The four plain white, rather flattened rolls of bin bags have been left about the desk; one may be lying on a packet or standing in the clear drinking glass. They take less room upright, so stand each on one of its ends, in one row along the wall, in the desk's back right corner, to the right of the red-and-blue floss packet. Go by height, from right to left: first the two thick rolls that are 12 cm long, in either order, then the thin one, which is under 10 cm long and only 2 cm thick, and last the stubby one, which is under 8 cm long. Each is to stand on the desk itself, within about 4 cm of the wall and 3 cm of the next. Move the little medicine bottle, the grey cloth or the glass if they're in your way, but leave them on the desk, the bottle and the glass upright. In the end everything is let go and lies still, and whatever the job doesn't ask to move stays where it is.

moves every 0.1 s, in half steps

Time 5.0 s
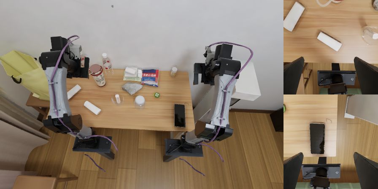C562 R581670358504588547600499495087 L419668367502587549600499496087

R502510520504500498483 L507516495496490500490
R502520538510500497483 L513530487492480497490
R501540566519500494490 L524552478488462497493
R496550578523500494500 L529556473492448497500
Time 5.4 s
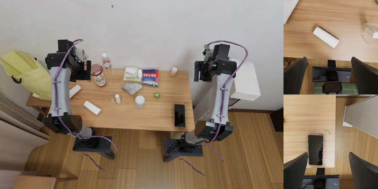C562 R583675368505584554600497495071 L422677365500591541600498505077

R487562587529500493500 L530566461496432500500
R480568588535500494500 L527576457498422504500
R473574584535502494500 L521584454503416508500
R470578577535502496500 L513586457509412511500
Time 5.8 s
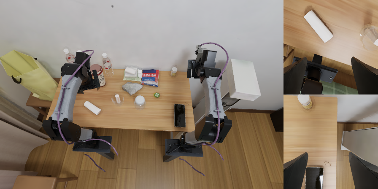C562 R580688387508569572600493496071 L428692357485594532593503536077

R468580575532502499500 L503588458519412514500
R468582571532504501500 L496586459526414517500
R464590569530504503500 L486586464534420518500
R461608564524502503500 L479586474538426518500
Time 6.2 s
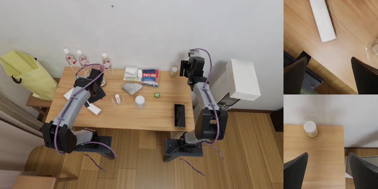C562 R575699403508548588600494494071 L430709348466589529574507566077

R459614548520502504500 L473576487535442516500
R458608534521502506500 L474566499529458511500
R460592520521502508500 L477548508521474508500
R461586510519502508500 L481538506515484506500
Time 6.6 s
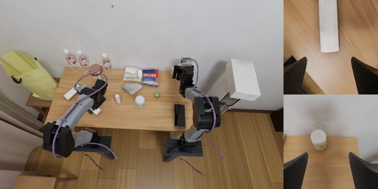C562 R568714411506531595600497494071 L427722346456584531560503580077

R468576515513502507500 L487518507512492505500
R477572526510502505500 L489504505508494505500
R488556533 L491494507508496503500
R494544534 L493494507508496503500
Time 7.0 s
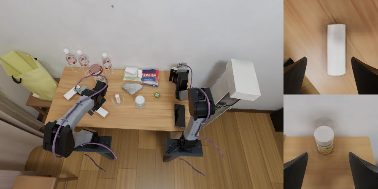C562 R565726414506527596600499494071 L426724346454584531559502581077

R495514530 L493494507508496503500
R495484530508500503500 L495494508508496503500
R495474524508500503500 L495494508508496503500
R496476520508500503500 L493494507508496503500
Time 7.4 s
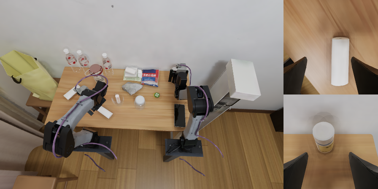C562 R565729416506528596600499494071 L426724346454583531558502581077

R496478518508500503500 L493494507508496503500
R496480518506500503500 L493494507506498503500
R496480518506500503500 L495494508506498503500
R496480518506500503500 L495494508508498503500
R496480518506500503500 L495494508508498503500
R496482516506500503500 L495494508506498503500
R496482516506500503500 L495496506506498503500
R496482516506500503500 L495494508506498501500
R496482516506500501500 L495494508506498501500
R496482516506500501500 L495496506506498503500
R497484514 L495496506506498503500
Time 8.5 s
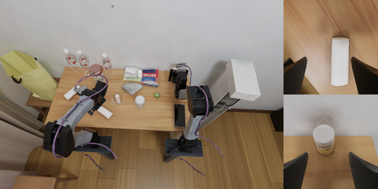C562 R565728416506527596600500494071 L426724346454583531558502581077

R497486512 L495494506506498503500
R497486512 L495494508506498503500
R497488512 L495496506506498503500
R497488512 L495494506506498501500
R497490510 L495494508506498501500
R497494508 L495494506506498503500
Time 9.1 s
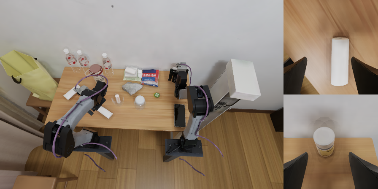C562 R565727417506526596600500494071 L426724346454583531558502581077

R497494508 L495494506506498503500
R497494506 L495496508506498503500
R497494506 L495494508506498503500
R497494508 L495496506506498503500
R491502509 L514496500508498501500
R485510508 L531496491510498499500
R485520529502500502500 L561498478512496497500
R487526547 L579498472515492496500
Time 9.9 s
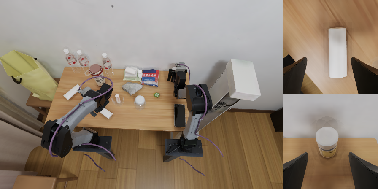C562 R563730419506526596600500494071 L433724343456583533562501579077

R494522556 L579498478517488494500
R496516552504500502500 L572496488519484492500
R498506540 L554488500521482490500
R499504530 L544486507521484490500
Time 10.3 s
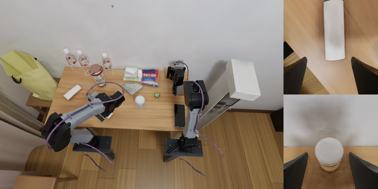C562 R563733426506526596600500494071 L444726338457583535560498580077

R500500518 L525484513517488494500
R499498512 L515486514512490497500
R502500504 L508486515510494499500
R504502502502500500500 L506486515510496499500
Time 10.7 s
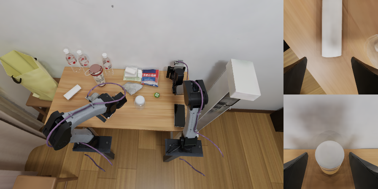C562 R563733428506525597600501494071 L445726338456583535557495582077

R502504500 L507486513508498499500
R500506500 L507486513508500499500
R500508500 L507486513508500499500
R502508500 L507486513508500499500
R502508500 L507486513508500499500
R500508500 L507486513508500499500
R500506500 L507486513508500499500
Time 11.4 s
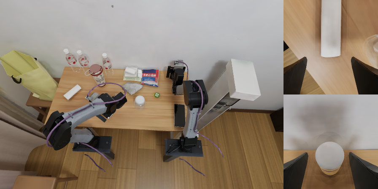C562 R563733428506525597600501494071 L446725338457582536557494582077

R500508500 L505488511506500499500
R500506500 L503492508
R500506500 L502494504
R502506500 L500496502
R502506500 L500496502
R500506500
R500506500
R500506500
R502506500
R500506500
R500506500
R500506500
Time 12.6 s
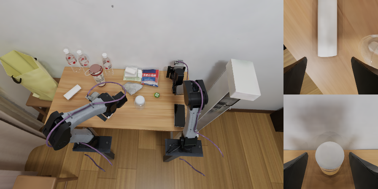C562 R563733428506525597600501494071 L446724339457582538556492582077

R502506500
R502506500
R500506500
R500504500
R500504500
R500504500
R498504500498498500460 L498510500
R500504500498498500460 L498520502
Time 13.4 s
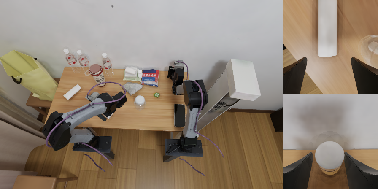C562 R563733428506525597600501494046 L446724339457582538556491582077

R500504500500500500460 L494536503
R500504500500500500463 L486554500
R500504500498500500463 L476568495496500504500
R500504500498500500463 L474572495493500505500
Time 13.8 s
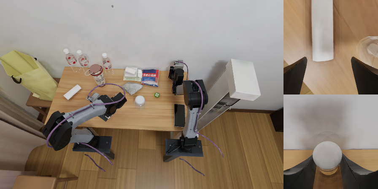C562 R563733428506525597600501494038 L447730341460582541556487581077

R498480496 L475566493493502507500
R499456492 L477560491491502509500
R504430462 L477548489491500507500
R511404437 L479540490491500507500
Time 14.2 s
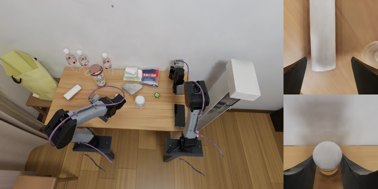C562 R563731424506530595600500494038 L446736342460582541557488581077

R517404397510500501490 L481532490493500505500
R520418371510500501490 L483526488493500505500
R526466356 L483522486493498505500
R526494354 L485520488493498505500
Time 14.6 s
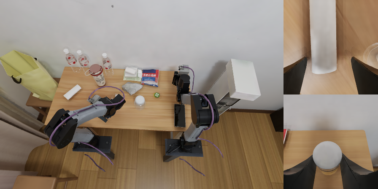C562 R566721403506526596600501493038 L445737342460582541558488581077

R520532388 L485520488493498505500
R513554419 L485520488493498505500
R507564454 L485520488493498505500
R505576468494498499490 L485520488493498505500
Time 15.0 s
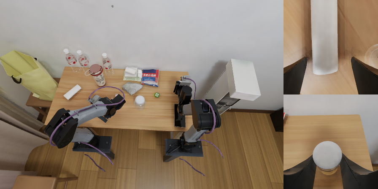C562 R567727392506522597600502493038 L445738342459582540558489581077

R504560478492498499490 L489516491496498504500
R504542480492500499490 L491514491
R504520484 L491514491
R505510488 L491514491
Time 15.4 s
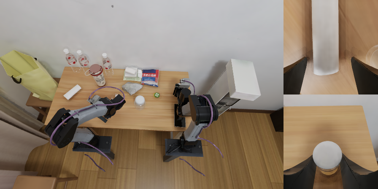C562 R567732391506524597600502494038 L445738342459582540558490581077

R503510488 L491514491
R503508488 L491514493
R503508488 L492510495
R503508488 L496506498
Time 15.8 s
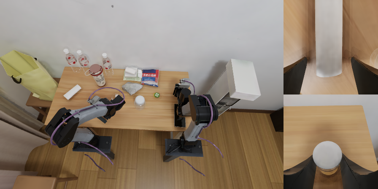C562 R567732391506524597600502494038 L444739341458582539557491581077

R503508488 L498504498
R503508488 L498504500
R505506490 L498504500
R505502494 L498504500
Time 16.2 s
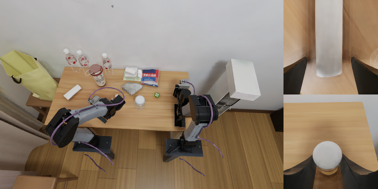C562 R568733390506525597600501493038 L444739341458582539557491581077

R504500498 L498504500
R502500498 L498504500
L496504498
hold
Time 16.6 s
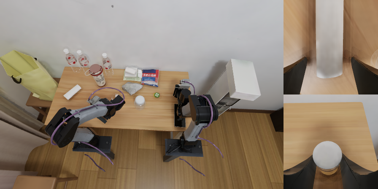C562 R568733390506525597600501493038 L443740341457582538557492582077

hold
hold
hold
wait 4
R500500500500500500534 L502498500500500500460
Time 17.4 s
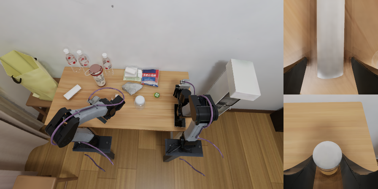C562 R568733390506525597600501493039 L443740341457582538557492582068

R500500500500500500534 L502498500500500500460
R500500500500500500530 L502498500500500500460
L502498500500500500460
R498490496 L502498500500500500461
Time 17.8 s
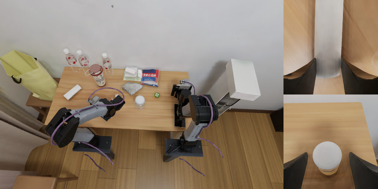C562 R568733390506525597600501493071 L443740341457582538557492582040

R499482492 L502500500500500500461
R498456482 L504476502500500500461
R496428477 L506454505
R497398475508500501500 L511416509504500496490
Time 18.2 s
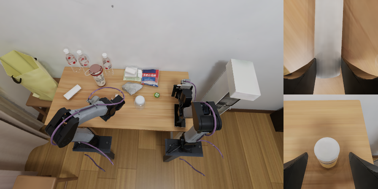C562 R568729386506529595600501493071 L442737339455582535557496582040

R495382475508500501500 L521386514511500491490
R470370499506488505500 L529362507520500484490
R446352530505478509500 L536354498524500478490
R411350561502464516500 L551352491531508469490
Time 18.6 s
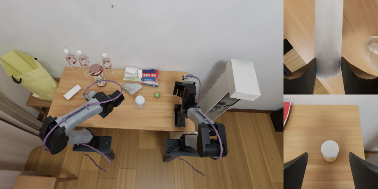C562 R565715383502536593600501498071 L444716338459582540558490581040

R382362570498452520500 L562356489534512461490
R360376563489446525500 L589390510533534457490
R352392552481442528500 L611420534531550457490
R347390534479440530500 L617446549529568471490
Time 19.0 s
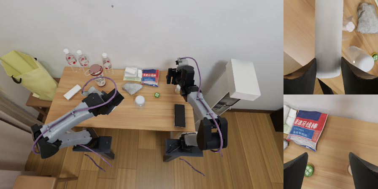C562 R547699393475546585597513522071 L459700342487578561563459566040

R345382521480440534500 L615454549530580487490
R345378499478440536500 L602456547538584502490
R347378483474440535500 L588462546543582513490
R357382464472444535500 L575466548548574519490
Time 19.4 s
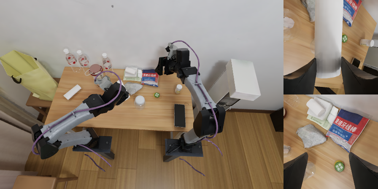C562 R526684393446555564584533544071 L478690354520559578575439526040

R366386457474446535500 L571466554554568522490
R380404455476454532500 L560482555554558524490
R392420456481460528500 L556500556554552526490
R412454472488474521500 L545522553549544527490
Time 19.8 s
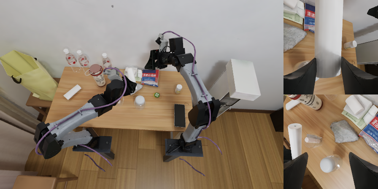C562 R510673388427553543568549555071 L489684367539531587578439486040

R429478488492484515500 L539532550548538525490
R452488493495492510500 L528534541544534525490
R470486495497496506500 L520532534542530523490
R481478494502496504500 L512524521540526520490
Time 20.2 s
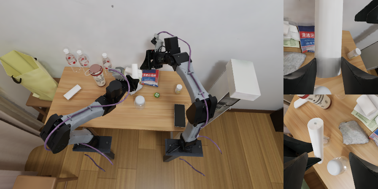C562 R505673387424552538564554555071 L492687376547511587579451463040

R481476494502496504500 L509518513536524520490
R483476494504496504500 L508514505528520519490
R483478494502496504500 L506510503525516515490
R483480494 L508504497517514510490
